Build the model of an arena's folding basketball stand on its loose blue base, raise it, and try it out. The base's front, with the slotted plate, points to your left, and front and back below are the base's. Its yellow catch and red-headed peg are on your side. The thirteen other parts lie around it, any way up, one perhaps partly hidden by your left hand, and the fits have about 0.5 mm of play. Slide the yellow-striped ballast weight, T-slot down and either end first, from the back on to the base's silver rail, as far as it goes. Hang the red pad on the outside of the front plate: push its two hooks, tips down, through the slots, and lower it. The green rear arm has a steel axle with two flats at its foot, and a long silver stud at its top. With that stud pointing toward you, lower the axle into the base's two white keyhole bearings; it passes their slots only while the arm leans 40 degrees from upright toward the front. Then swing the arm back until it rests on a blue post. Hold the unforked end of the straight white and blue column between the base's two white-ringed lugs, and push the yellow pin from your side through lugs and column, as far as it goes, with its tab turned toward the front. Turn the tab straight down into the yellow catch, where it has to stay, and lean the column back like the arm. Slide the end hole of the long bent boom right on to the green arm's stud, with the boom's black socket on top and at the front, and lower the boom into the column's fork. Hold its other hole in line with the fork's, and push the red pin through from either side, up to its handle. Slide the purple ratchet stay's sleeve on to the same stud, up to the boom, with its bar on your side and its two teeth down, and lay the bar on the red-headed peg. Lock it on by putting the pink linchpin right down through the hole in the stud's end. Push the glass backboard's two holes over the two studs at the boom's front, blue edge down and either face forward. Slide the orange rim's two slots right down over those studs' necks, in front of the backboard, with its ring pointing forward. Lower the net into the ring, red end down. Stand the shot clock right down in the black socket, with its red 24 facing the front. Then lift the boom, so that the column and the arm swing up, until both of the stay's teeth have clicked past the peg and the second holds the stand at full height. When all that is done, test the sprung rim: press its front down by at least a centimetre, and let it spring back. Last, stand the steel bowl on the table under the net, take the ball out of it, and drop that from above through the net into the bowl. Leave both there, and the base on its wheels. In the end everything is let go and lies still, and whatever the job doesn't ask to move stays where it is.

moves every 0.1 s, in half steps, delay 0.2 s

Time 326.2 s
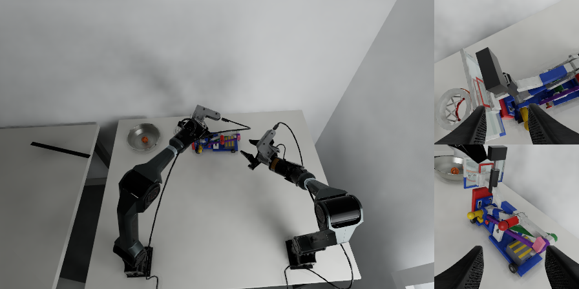C555 R527711394434536566563477575056 L477708414498577564591528470039

R501520496494502497500 L492512474497548560500
R501520496494500497500 L493514481497548560500
R501520496496500496500 L496516486497546560500
R503518497496500496500 L500518494499546561500
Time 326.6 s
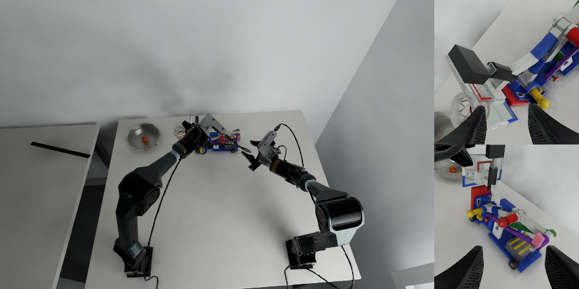C555 R528712393435536567564477574056 L477711409493576565564554444039

R500516497 L504520501499546561500
R499510499 L511530512500546562500
R499508499 L517542523499546564500
R499508499 L521550530500544562500
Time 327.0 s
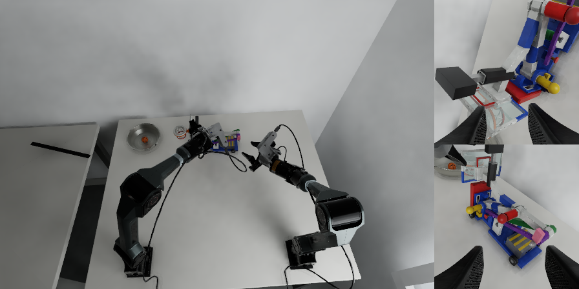C555 R529713393436538567564478574056 L479711409490572568529568433039

R500506500 L526550534500540559500
R500504500 L524540533501534550500
L520530529501530544500
L513524525502522537500
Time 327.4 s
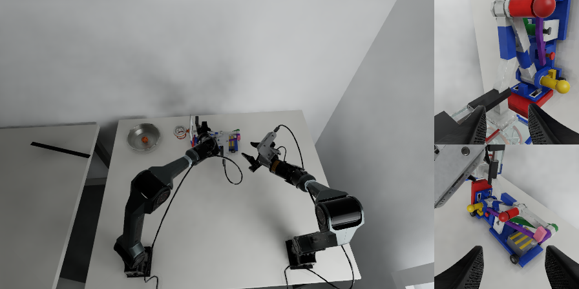C555 R529714393436539566563478574056 L484720414487569571491571430039

L508522521503518532500
L500522524503510524500
L493524526501504517500
L487514520501500511500
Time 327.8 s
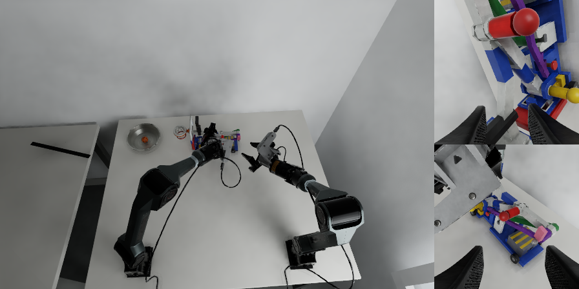C555 R529714393436539566563478574056 L487724418487567574471568433039

L484504512500496508500
L481498507502496507500
L482494505502494507500
L480496504502494507500
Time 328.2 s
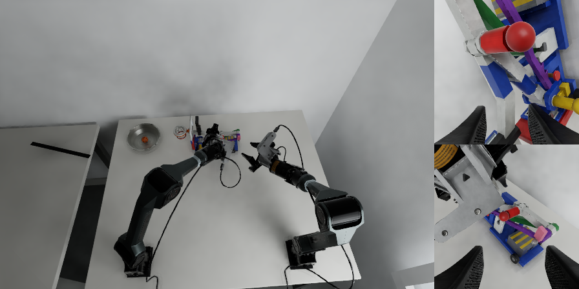C555 R529714393436539566563478574056 L488727420488567574468568434039

L479496502502494507500
L482498502500494506500
L486500501500494506500
L489500501
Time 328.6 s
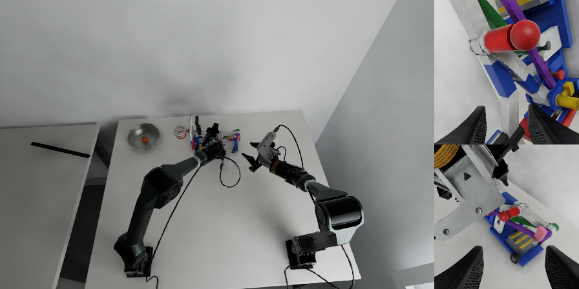C555 R529714393436539566563478574056 L488726420488566574467568435039

L494500500
hold
hold
hold
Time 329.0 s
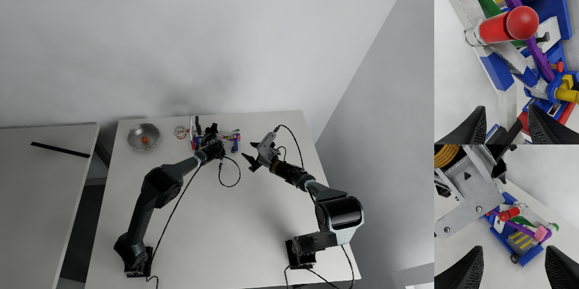C555 R529714393436539566563478574056 L486726420485565574467567434039

hold
L499508507
L497514516
L494520522
L491520525
L495512517
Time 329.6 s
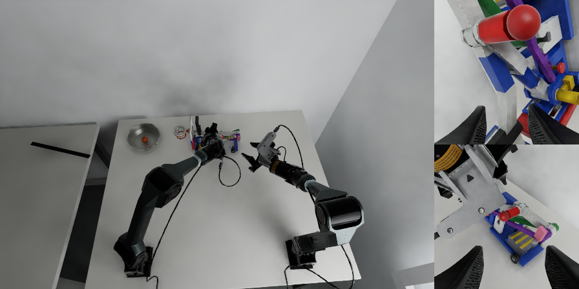C555 R529714393436539566563478574056 L486727422484565574467567433039

L501510517
L504508517
L504508517
L501508517
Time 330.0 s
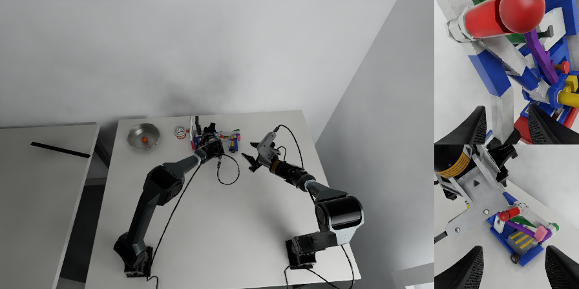C555 R529714393436539566563478574056 L484730424482566573468567433039

L501508517
L504506517
L505504512
L506500508
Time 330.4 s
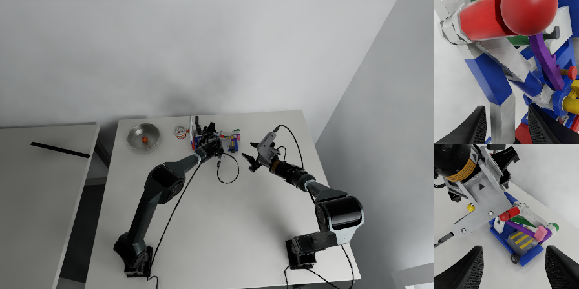C555 R529714393436539566563478574056 L483733427482566573468567433039

L506496505
L506494505
L504494504
L506496503
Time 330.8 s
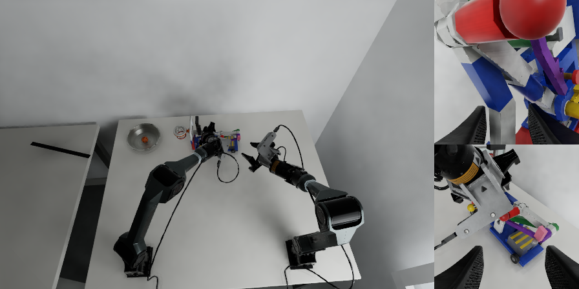C555 R529714393436539566563478574056 L483734428482566573468567433039

L504496501
L503496500
hold
hold
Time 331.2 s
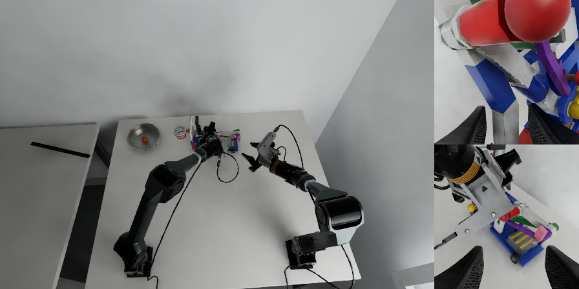C555 R529714393436539566563478574056 L484733428484566574467567433039

L500498500501500499478
L500498500501500499478
L499498499500498500488
hold
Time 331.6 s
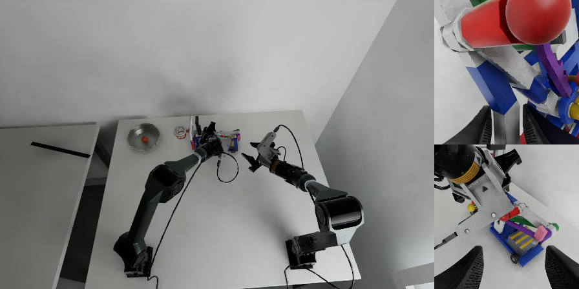C555 R529714393436539566563478574056 L484733428484565574467567434025

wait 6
L493488499
L487478499
L480470498
L474462498
L466456499
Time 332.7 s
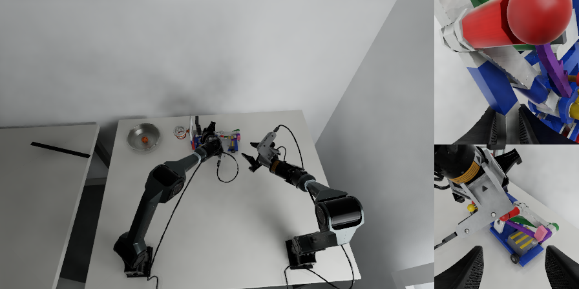C555 R529714393436539566563478574056 L484733428484566574467567433020

L462454501
L459458501
L458462502
L456466504
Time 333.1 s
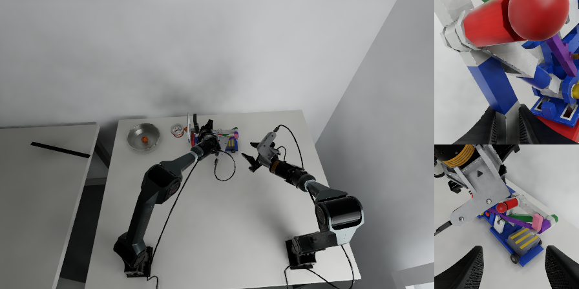C555 R529714393436539566563478574056 L481727427485566574467567434020

L455468502
L455472502
L452474502
L452478502
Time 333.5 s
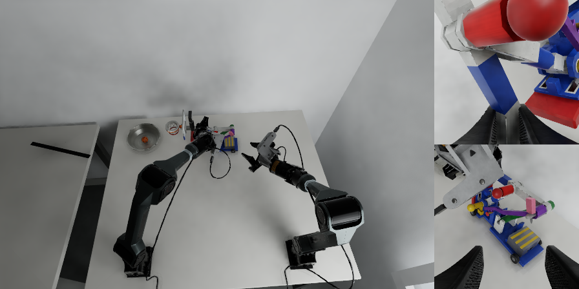C555 R529714393436539566563478574056 L476723427485565574467567434020

L450484501
L455488502
L459492504
L466496502500500500500
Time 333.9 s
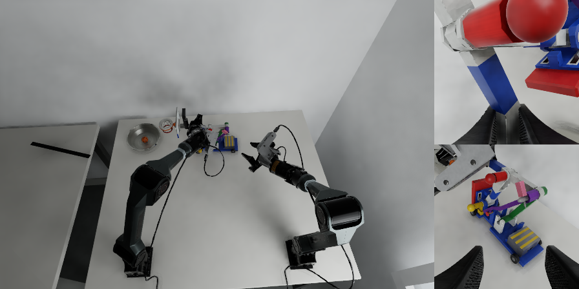C555 R529714393436539566563478574056 L469719427484565574467567434020

L476500503
L479502502
L480502504
L479502502
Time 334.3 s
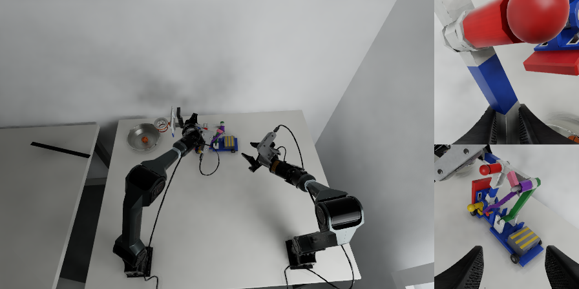C555 R529714393436539566563478574056 L465718427483565574467567433020

L478502504
L482502502
L489504503
L494506503
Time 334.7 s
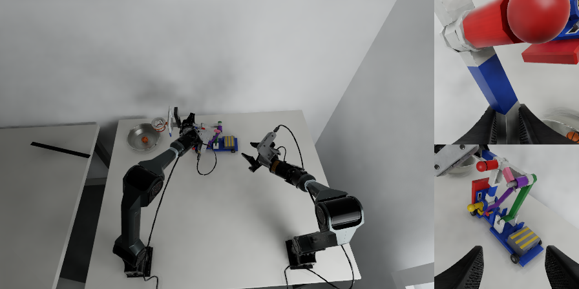C555 R529714393436539566563478574056 L462717427483565574467567433020

L499506504
L499506504
L499506504
L500506503
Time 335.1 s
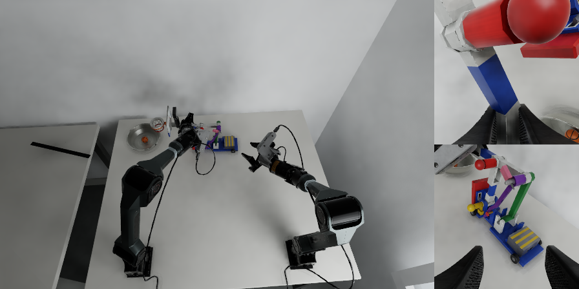C555 R529714393436539566563478574056 L461717427483565574467567433020

L500504503
L501504501
L500504500
hold
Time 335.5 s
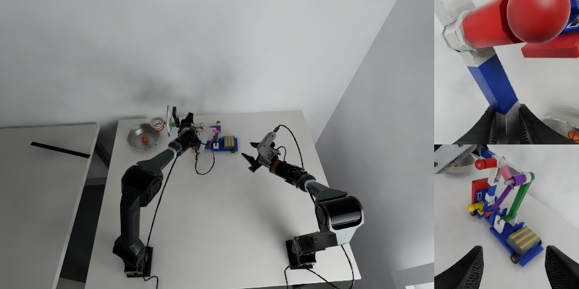C555 R529714393436539566563478574056 L461717427484565574467567434020

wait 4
L506502500
L513502501
L517502499
L523502499
L518502500
L516502501
L511502499
L510500501
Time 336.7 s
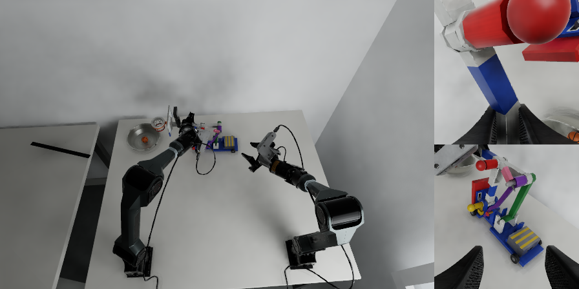C555 R529714393436539566563478574056 L462717427484565574467567434020

L508500500
L508502500
L506500500
L506500500
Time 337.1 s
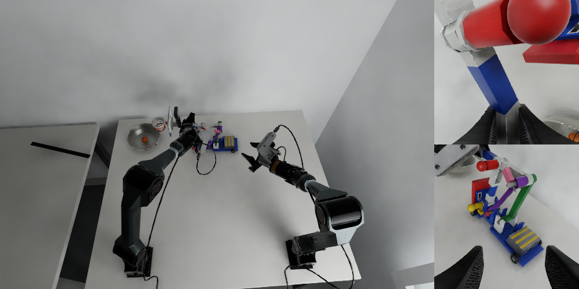C555 R529714393436539566563478574056 L463717427483565574467567434020

L506500500
L504500501
L504500501
L504500501
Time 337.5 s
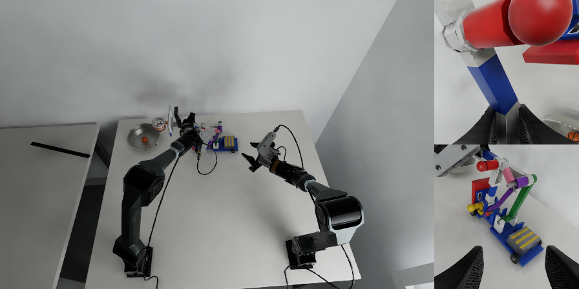C555 R529714393436539566563478574056 L463717427483565574467567433020

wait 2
L503500500501502499526
L503500500501502499526
L501500499501502501515
hold
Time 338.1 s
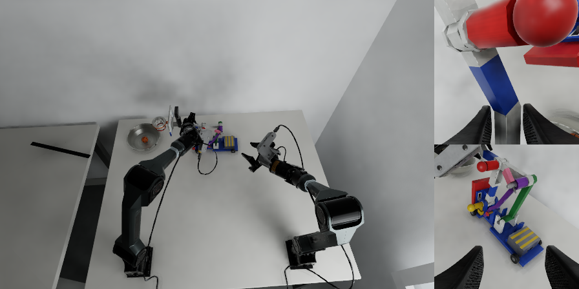C555 R529714393436539566563478574056 L464717428484565574469568434044

L497502497
L496502499
hold
hold
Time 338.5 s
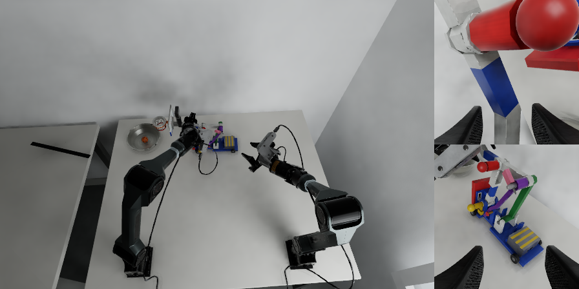C555 R529714393436539566563478574056 L464718427484565574469568434045

hold
hold
hold
L502484486
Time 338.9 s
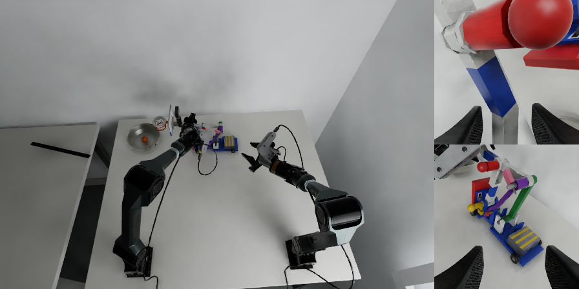C555 R529714393436539566563478574056 L464718427484565574468568434045

L506470470499502501500
L506442460501498493500
L505418456505494483500
L504398460509486463500
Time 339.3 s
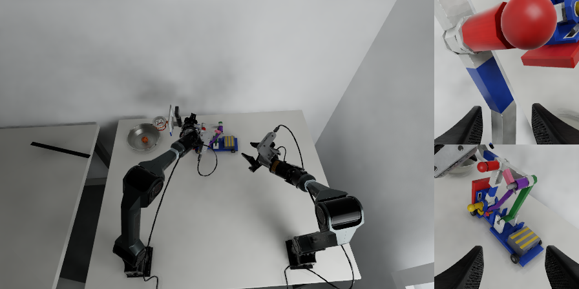C555 R529714393436539566563478574056 L465715425484564575466567435045

L501386466513480450500
L499382472515476438500
L497378476515476433500
L479394478509474430500
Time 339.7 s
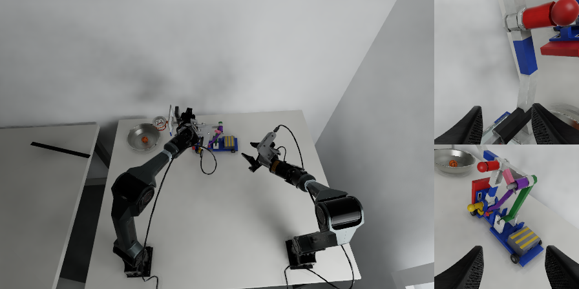C555 R529714393436539566563478574056 L465700420490562578482576437045

L461410481505472429500
L427454485494470432500
L406490491484468434500
L392522500478466437500
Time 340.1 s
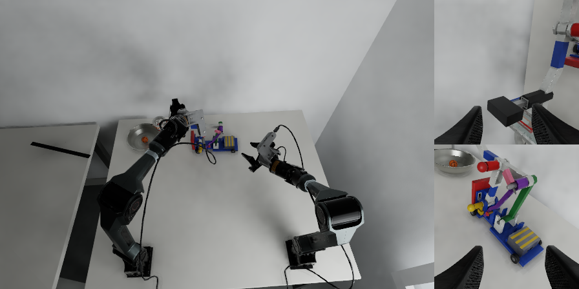C555 R529714393436539566563478574056 L459683415499561579523577441045

L390546506477468439500
L409552526481470443500
L427550548489472444500
L452546565493476451500
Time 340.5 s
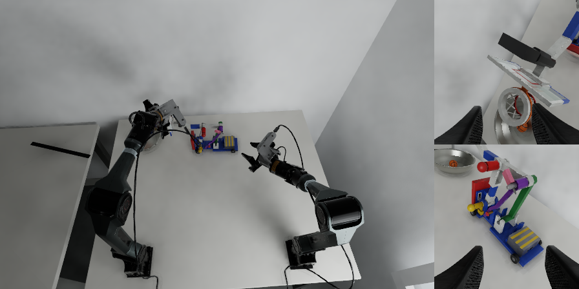C555 R529714393436539566563478574056 L438688414502571570557557441045

L468546574496480456500
L482540567501484466500
L492536560504488471500
L501530550507492480500
